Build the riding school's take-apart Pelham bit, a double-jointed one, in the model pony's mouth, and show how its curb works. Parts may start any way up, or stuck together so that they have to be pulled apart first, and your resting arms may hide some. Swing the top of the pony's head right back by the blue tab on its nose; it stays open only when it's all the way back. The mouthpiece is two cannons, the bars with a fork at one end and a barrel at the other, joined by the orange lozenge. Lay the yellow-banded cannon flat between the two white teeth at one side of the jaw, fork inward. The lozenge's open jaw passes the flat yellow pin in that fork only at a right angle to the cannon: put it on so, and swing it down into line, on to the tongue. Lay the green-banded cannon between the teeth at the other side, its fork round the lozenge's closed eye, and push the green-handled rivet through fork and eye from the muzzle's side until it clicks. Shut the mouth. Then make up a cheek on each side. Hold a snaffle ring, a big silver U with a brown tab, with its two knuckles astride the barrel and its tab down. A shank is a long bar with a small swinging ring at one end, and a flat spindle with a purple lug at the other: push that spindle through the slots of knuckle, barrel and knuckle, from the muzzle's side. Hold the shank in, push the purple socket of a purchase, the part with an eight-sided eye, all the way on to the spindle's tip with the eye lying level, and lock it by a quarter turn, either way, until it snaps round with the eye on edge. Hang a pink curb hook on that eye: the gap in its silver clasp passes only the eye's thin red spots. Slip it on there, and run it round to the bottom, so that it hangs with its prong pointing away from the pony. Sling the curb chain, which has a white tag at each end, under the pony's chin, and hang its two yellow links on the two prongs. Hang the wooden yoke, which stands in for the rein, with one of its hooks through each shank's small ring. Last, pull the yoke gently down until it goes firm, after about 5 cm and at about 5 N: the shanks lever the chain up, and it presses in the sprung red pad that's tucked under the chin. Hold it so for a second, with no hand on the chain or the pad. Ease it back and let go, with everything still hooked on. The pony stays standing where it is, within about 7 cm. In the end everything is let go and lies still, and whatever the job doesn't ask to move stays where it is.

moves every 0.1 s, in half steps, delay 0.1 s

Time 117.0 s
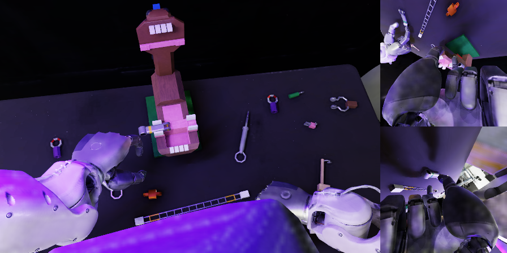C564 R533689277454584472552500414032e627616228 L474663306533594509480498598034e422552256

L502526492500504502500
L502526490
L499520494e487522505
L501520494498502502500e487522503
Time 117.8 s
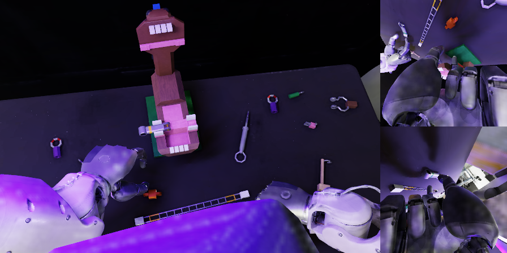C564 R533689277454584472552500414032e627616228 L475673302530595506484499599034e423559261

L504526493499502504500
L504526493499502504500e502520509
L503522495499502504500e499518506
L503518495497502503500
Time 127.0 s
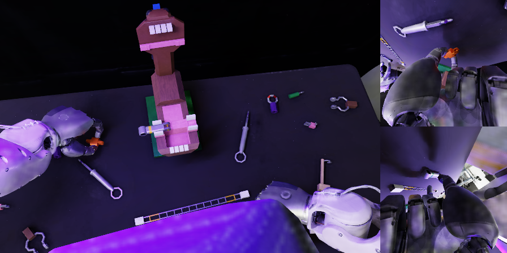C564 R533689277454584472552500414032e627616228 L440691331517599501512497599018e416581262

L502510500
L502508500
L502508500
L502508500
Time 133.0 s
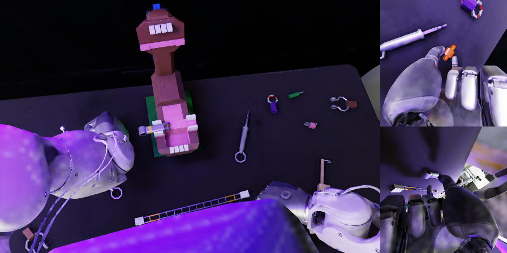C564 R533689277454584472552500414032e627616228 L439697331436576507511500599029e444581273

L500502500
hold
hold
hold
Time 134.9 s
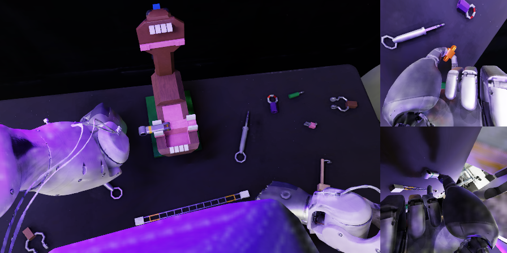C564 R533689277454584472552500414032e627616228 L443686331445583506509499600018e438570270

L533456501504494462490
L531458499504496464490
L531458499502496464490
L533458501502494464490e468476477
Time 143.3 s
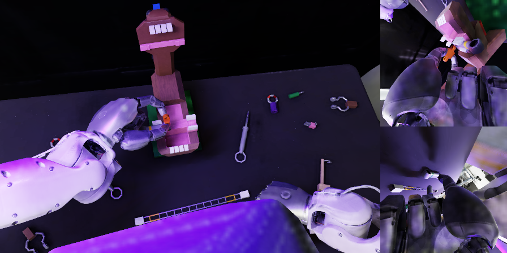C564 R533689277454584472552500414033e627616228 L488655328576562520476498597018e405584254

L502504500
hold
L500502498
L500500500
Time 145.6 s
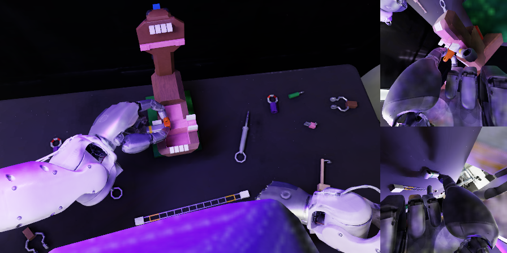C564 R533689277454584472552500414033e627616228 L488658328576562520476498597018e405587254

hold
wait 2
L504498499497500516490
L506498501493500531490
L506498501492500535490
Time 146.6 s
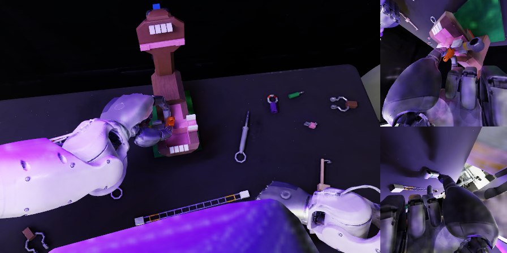C564 R533689277454584472552500414033e627616228 L490658328553584515477497597018e412574259

L506500499493500533490
L506502501493500533490
L506502501494502536490e582444520
L506502499494500536490e593440516
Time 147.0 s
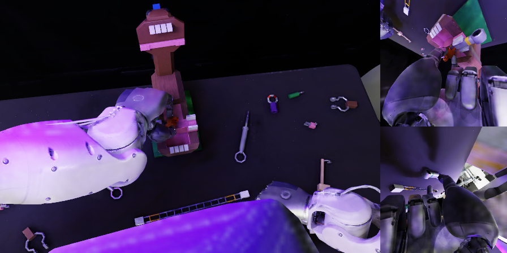C564 R533689277454584472552500414033e627616228 L491658329529595510478496597018e423565263

L506502499494500536490
L504504499495502534490
L506504499495502534490e587472505
L504504501494500536490e594474502
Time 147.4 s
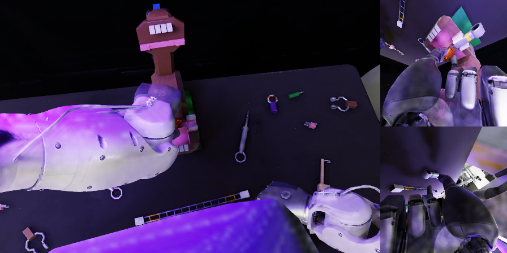C564 R533689277454584472552500414033e627616228 L492659329503600506479495598018e440556266

L504504499494502536490
L502502498496500520490
hold
L500500500500500500504
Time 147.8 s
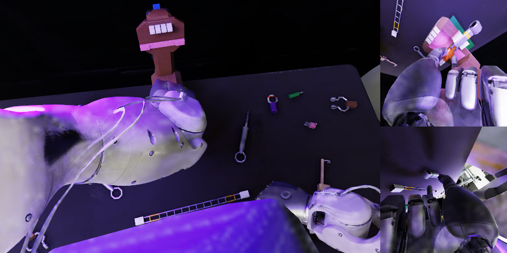C564 R533689277454584472552500414033e627616228 L492660329481598502480494598018e456552266

hold
L500500500500500500516
L500500500500500500516
L500500500500500500508
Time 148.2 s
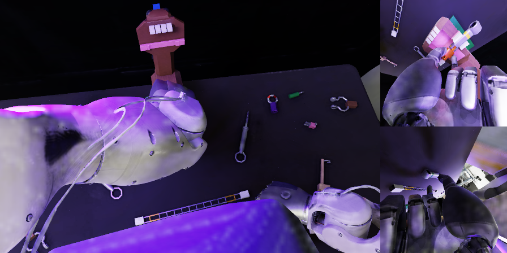C564 R533689277454584472552500414033e627616228 L492660329481598502480494598021e456552266

hold
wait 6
R500502500
R500506500
R498506500
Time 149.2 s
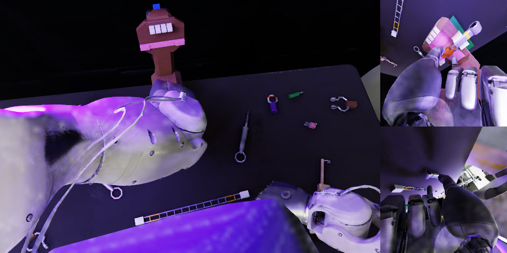C564 R534690277454584472551500414033e627616228 L492660329481598502480494598028e456552266

R498506500
R500506500
R500506500
R498508500502500498500
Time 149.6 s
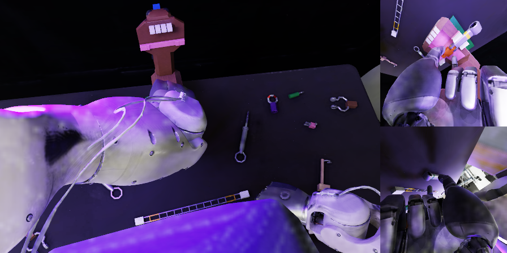C564 R533691277454584472551500414033e627617228 L492660329481598502480494598028e456552266

R498508500
R500506500
R500506500
R498508500
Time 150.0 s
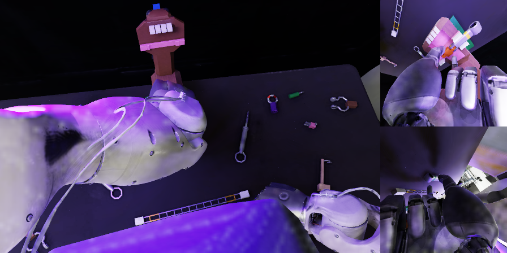C564 R533693277454585473551501414033e626618228 L492660329481598502480494598028e456552266

R498508500
R500506500
R500504500
R498504500500502500493
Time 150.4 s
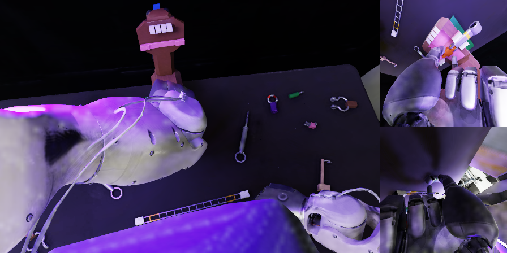C564 R533694277454585473551501414033e626619228 L492660329481598502480494598028e456552266

R500506500500502500493
R500508500
R500508500
R500506500
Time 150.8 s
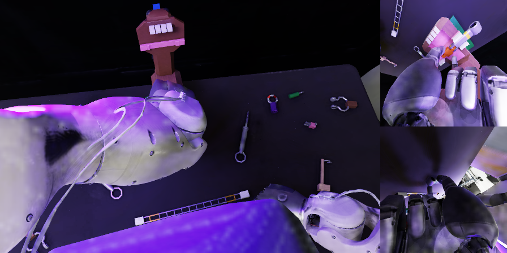C564 R533695277454585474551501414027e626620228 L492660329481598502480494598028e456552266

R498504498
R498504498
R500504500
R500504500500500500494
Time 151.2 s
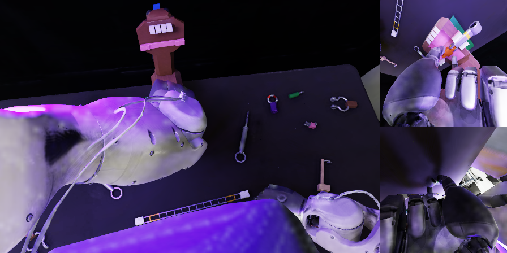C564 R533696277454585474551501414027e625620228 L492660329481598502480494598028e456552266

R500504500500498500494
hold
hold
hold
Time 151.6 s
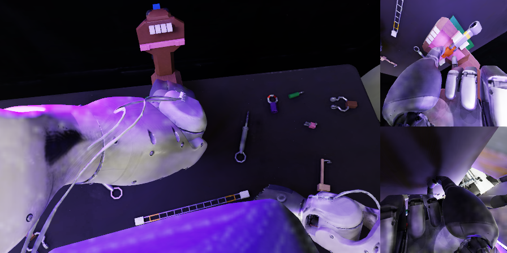C564 R533697277454585473551501414021e625621228 L492660329481598502480494598028e456552266

hold
R500500500500500500488
R500500500500500500488
R500500500500500500494
R500500500500500500494
R500500500500500500494
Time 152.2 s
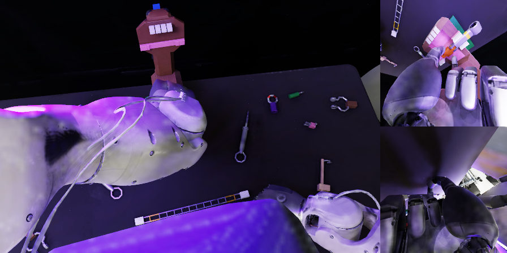C564 R533697277454585473551501414016e625620228 L492660329481598502480494598029e456552266

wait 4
R500482500 L500480500
R500464500 L500460500
R502462500 L500454502
R502462500 L500454500
R502478500 L500474500e507478485
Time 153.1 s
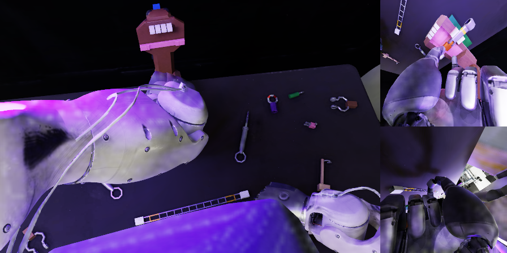C564 R533690276454585473551501414016e627617228 L492652329480598502480494598029e455548263

R502496500 L500494500e511490494
hold
hold
hold
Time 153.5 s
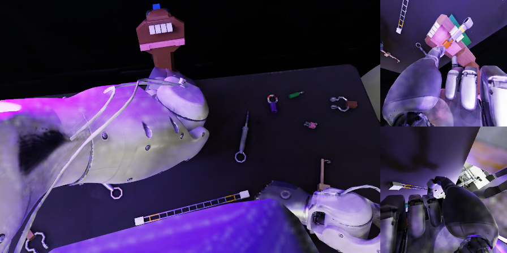C564 R533688277454585473551501414016e628615228 L492650329481598502480494598029e455545262

L493500505500502498500e494500501
L477500511503508497500e478500499
L455502517505516495500e456500497
L439506515505522495500e438500495
L429510505506528493500e426504490
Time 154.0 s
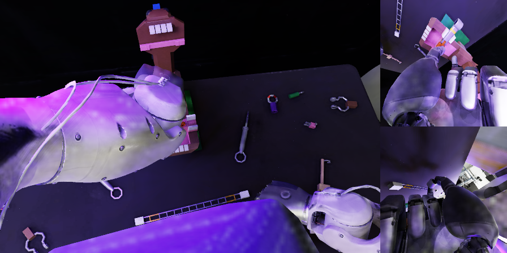C564 R533688277454585473551501414016e628615228 L487650331483598505487493599029e451545261

L425518488502532492500e419506485
L426526472498534491500e416510480
L432530455496536491500e419512476
L443532443493534492500e428514474
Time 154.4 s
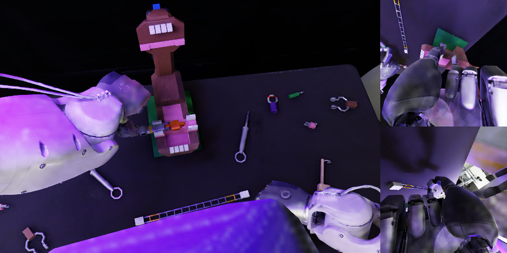C564 R533688277454585473551501414016e628615228 L470655327492599510515492598029e432547258

L455530441493528492500e440514477
L468526448495522493500e455512480
L482516468497514495500e474508488
L494504489e491502496
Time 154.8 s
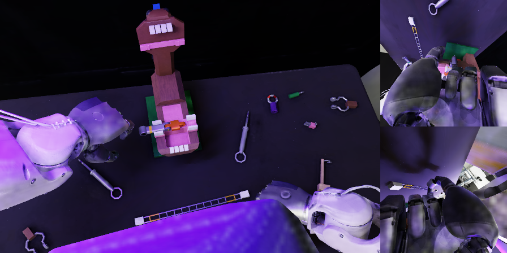C564 R533688277454585473551501414016e628615228 L462661316499600507534494594029e420549253

hold
hold
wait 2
L494502501502500502500e500500500
L477510501503502505500e496504499
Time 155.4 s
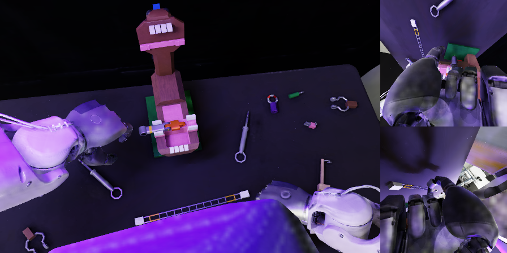C564 R533688277454585473551501414016e628615228 L461661315499600507535494593029e419550253

L456516503507504508500e488508497
L438524501510504510500e482512496
L425530498512506513500e480516496
L414536490511510515500e477518493
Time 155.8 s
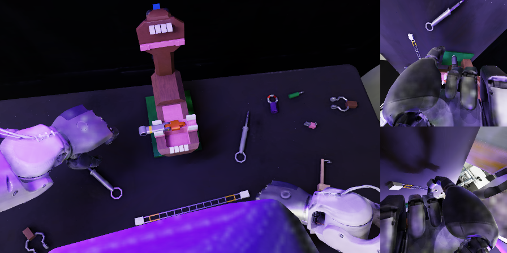C564 R533688277454585473551501414016e628615228 L450665315492599513539491592029e416552252

L409540478511512515500e475520493
L407544467509514514500e473520490
L409546456507516514500e472522488
L412546442503516513500e472522486
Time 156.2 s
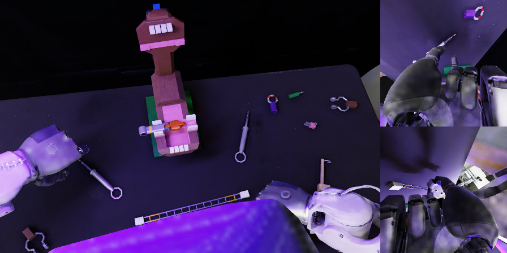C564 R533688277454585473551501414016e628615228 L430674310483596522550489586029e411556250

L419544431498518510500e472520486
L427542423496520507500e474520486
L436540417495518505500e476520487
L448534417491516502500e480518488
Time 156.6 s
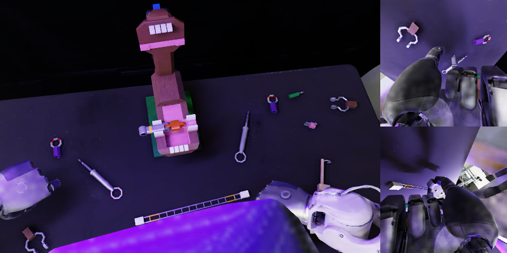C564 R533688277454585473551501414016e628615228 L413684294480595524563494577029e405560247

L457528423491516502500e482514488
L465522433491512502500e486512489
L476516450494508501500e490508492
L488508471e495506497
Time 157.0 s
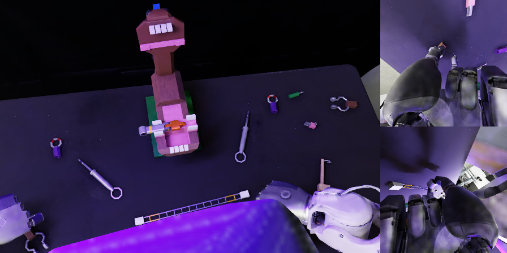C564 R533688277454585473551501414016e628615228 L404689278481596520571500570029e402563245

L496502489e498502500
hold
hold
hold
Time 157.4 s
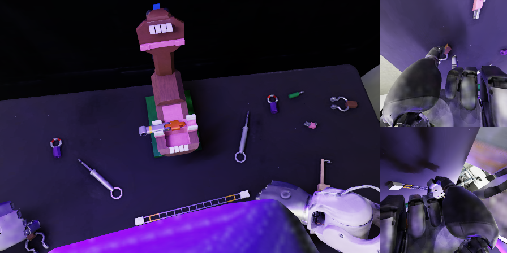C564 R533688277454585473551501414016e628615228 L403690276481596519572500570029e401564245

hold
R498498502e500500502
R490494508500502502490e497502505
R482490517499504504490e495506511
R475484523499506506490e492510517
R467478530498506508490e489510522
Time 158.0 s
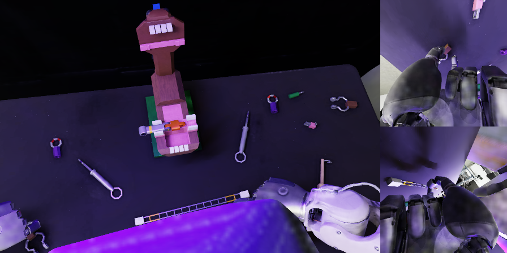C564 R530686279452584474549501413016e627616231 L403690276481596520572500570029e401564244

R460474534500506510490e487510530
R453470539500506510490e484510537
R448464542498506510490e482508543
R446460543498506510490e479502549
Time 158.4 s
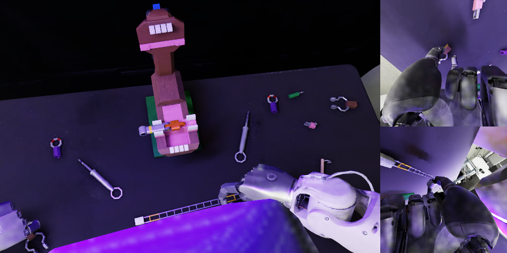C564 R523682285446580475545503411016e624618236 L403690276481596520572500570029e401564244

R446458543498504508490e478496555
R447456544499504506490e477488558
R450456542497504503490e474480562
R452456543e472472563
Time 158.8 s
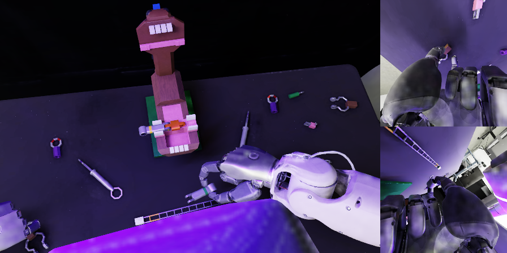C564 R511673295440576476541503409016e620617248 L403690276481596520572500570029e401564244

R456458544500502498490e472464563
R464460543500504492490e471454559
R474462544500504490490e472446555
R482464543503504488490e473438549
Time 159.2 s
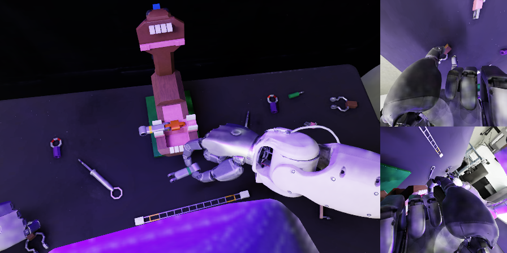C564 R502663305442578476538500408016e613607263 L403690276481596520572500570029e401564244

R492466547505506485490e474432544
R501466551505508485490e476428536
R509466553506510483490e476426527
R515466552506512483490e479428520
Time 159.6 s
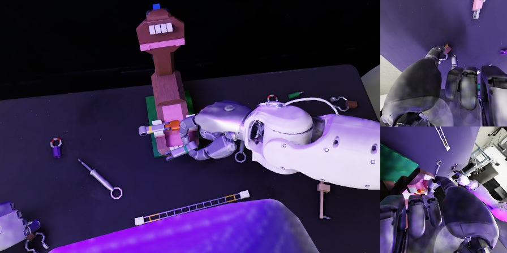C564 R501657315450585481533498406016e608593271 L403690276481596520572500570029e401564244

R522466550508512483490e481430512
R526466549508514483490e484434507
R527468547507514487490e485442503
R526470540506510489490e488450499
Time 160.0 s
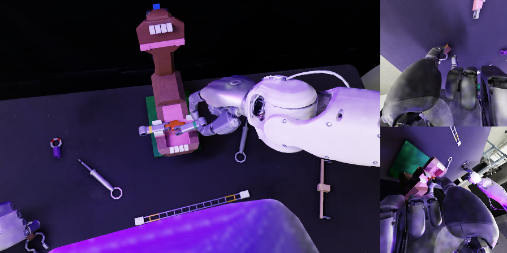C564 R507650326460591490522499403016e604578274 L403690276481596520572500570029e401564244

R522474531506510491490e491460496
R518482522506508493490e495472497
R510488512503504497490e497484497
R501494504e498494500
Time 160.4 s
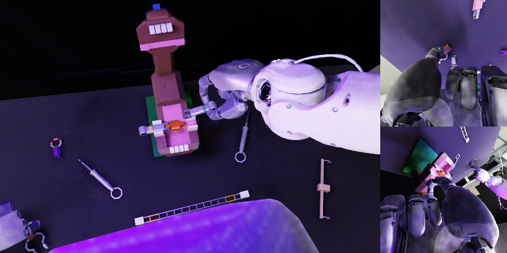C564 R511645332465593496516501401015e602571273 L403690276481596520572500570029e401564244

hold
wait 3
R498506500
R496512499
R494514501
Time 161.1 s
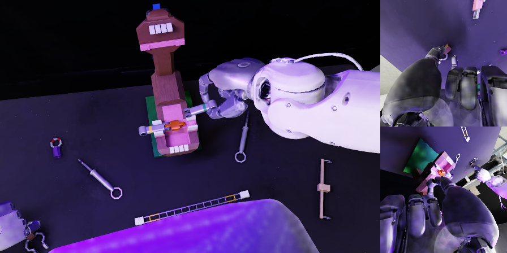C564 R511645332465594496515501401015e602570274 L403690276481596520572500570029e401564244

R496512501
R496510499
R496510499
R496510499
